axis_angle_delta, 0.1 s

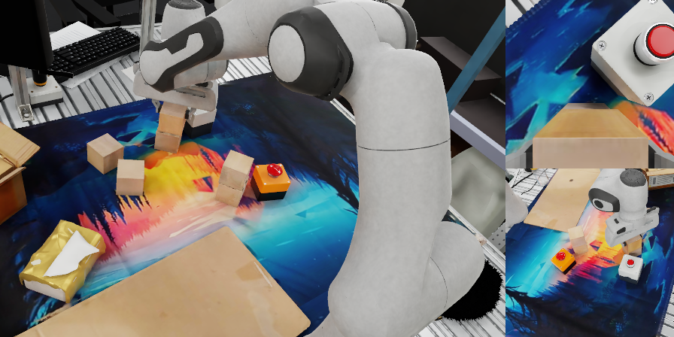R 665 -11 105, 0 -3 -100, -63 -78 3, 58. Camera -73 446 789, 50 -54 -68, -55 -80 23

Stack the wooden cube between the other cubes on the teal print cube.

position: 0.2 0.3 0.3; rotation: 0.91 0.01 -0.42 1.7; gripper: 5.1
